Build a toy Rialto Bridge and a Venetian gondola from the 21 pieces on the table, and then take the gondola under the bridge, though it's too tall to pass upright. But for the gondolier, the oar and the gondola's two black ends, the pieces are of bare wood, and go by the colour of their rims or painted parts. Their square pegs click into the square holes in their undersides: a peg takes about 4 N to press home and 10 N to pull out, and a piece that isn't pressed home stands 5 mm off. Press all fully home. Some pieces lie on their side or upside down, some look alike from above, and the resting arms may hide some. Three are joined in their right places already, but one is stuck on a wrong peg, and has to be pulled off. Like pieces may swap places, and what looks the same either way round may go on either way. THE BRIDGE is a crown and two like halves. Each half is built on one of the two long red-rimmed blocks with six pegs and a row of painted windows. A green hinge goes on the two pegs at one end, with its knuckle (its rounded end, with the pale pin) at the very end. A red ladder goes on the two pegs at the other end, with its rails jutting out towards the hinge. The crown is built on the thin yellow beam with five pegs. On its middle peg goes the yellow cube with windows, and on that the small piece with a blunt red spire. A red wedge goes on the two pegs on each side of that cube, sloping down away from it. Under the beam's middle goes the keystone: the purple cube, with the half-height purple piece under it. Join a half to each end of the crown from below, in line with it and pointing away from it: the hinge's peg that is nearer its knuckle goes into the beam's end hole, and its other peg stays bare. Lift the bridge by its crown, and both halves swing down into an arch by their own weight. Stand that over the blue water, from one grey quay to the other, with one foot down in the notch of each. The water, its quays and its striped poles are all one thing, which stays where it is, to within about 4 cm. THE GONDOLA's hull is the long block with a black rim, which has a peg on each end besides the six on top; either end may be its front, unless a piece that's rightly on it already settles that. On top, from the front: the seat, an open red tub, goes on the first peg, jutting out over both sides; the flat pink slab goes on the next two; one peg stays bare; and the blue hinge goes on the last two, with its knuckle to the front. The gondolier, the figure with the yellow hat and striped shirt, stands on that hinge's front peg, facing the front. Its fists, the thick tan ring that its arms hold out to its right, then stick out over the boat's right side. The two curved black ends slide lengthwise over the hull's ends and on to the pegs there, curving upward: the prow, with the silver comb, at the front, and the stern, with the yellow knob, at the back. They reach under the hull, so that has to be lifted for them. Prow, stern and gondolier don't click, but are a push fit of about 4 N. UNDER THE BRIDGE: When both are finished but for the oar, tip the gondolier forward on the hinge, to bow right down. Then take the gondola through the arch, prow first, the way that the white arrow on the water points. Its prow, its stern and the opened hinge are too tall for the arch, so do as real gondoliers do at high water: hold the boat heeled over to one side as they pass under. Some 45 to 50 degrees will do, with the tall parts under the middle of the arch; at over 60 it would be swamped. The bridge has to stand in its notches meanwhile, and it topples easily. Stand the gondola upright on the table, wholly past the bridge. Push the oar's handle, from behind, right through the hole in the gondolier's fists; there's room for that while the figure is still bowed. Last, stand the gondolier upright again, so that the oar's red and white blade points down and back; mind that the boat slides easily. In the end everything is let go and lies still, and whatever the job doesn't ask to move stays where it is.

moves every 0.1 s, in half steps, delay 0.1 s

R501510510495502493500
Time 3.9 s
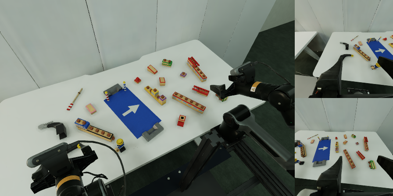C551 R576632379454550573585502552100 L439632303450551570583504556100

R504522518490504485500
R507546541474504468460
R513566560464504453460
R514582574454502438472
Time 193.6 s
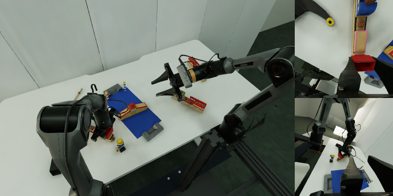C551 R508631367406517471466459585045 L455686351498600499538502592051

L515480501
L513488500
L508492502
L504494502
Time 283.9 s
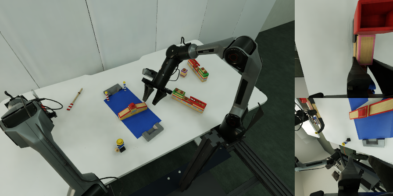C551 R502657372452569445576564514050 L377692360491599514589501546031

L493498485497492496490
L493498485497492496490
L493498485497492496490
L495498488499494497490
L497498489499494497490
L497498489499494497490
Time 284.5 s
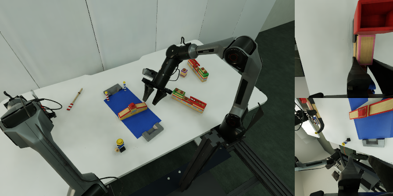C551 R502657372452569445576564514050 L377692360491599514589501546031

L496498491499494497490
L497498489499494497490
L497498489499494497490
L497498489499494497490
L497498489499494497490
L496498491499494497490
L498498492499494497490
L500498496
hold
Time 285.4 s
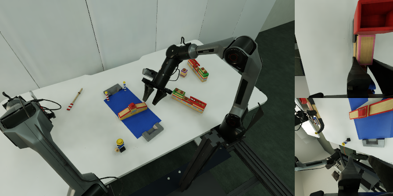C551 R502657372452569445576564514050 L376692359492599513588501547031

hold
hold
hold
hold
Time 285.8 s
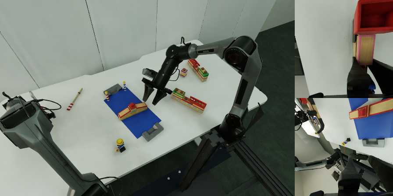C551 R502657372452569445576564514050 L376692359492599513588501548031

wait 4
L500504500
L500508500
L501518498
L501526498500502500490
L501532498
L504534497
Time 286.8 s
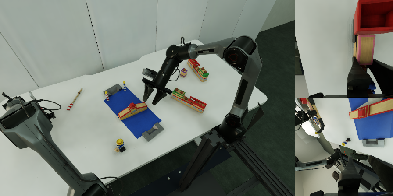C551 R502657372452569445576564514050 L376693359492599513587501549031

L505530496
L504524497
L504516497498502499520
L503514499498502499519
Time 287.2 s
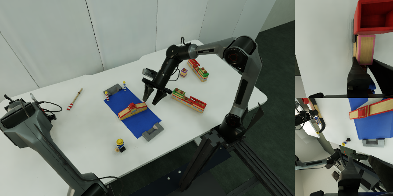C551 R502657372452569445576564514050 L376696358492599513587501549032

L503512499500502500516
L505512498
L506514497
L507514495
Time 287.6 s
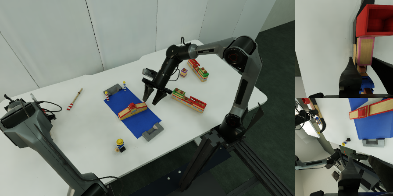C551 R502657372452569445576564514050 L375695359491599514587501549049

L508514493
L510504494
L511494492
L513470489
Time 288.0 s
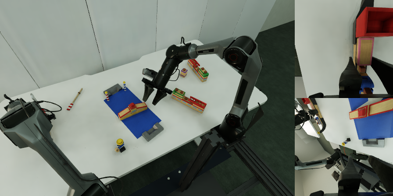C551 R502657372452569445576564514050 L375695359490599514587501549049

L515452485496502495500
L524434481495506493500
L530422478494510494500
L556432473496528495507
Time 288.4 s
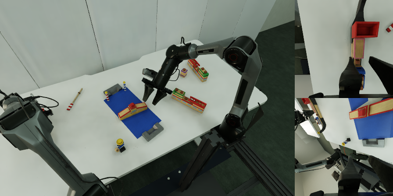C551 R502657372452569445576564514050 L376684359490598515588501548049

L577444471497544496507
L617472466498568495500
L648494462497584494500
L671506463497596494500
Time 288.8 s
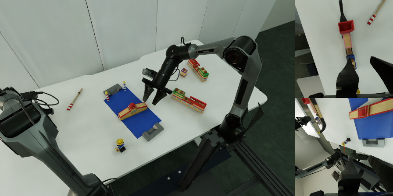C551 R502657372452569445576564514050 L387672354494598518597501526056

L675508463500602496500
L673506462503604495500
L673506462503604495500
L674506461502604496500
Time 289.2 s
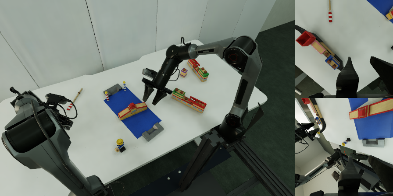C551 R502657372452569445576564514050 L414670348506598519596499471056

L674506456500604496500
L674506454498604495500
L675504450498604495500
L664508450497596494500
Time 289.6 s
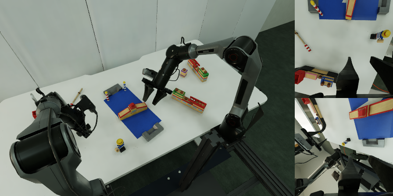C551 R502657372452569445576564514050 L440667343516597517565503424056

L650514450497588494500
L617522457494568494500
L591528463493552496500
L555530471493530496500
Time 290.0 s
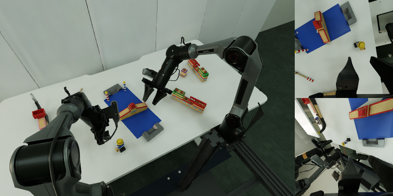C551 R502657372452569445576564514050 L463668338523597508521503402056

L530530478494516499500
L515526481494508499500
L510524485494504499500
L507522483492504498500
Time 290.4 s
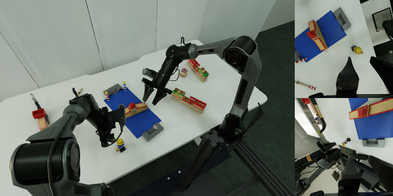C551 R502657372452569445576564514050 L466669338524597508516504401056

L507520483492504498500
L508520481492504498500
L508520481491502500500
L508520481491502500500
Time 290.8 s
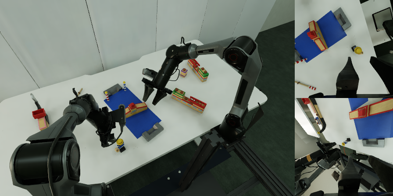C551 R502657372452569445576564514050 L467669338524597508516504401056

L507520483491504500500
L505520482491502500500
L505520482492502498500
L505520482491502500500
L505520482491504500500
L505520482492502498500
L505520482491502500500
L505520482491502500500
L505520482491502500500
L505520482491502500500
L505520482492502498500
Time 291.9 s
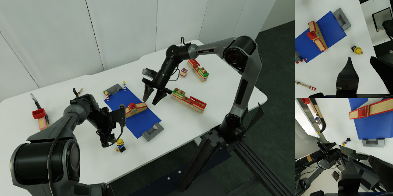C551 R502657372452569445576564514050 L467669337524597507516504401056

L503516486492502498500
L502510492
L503508495
L502506496
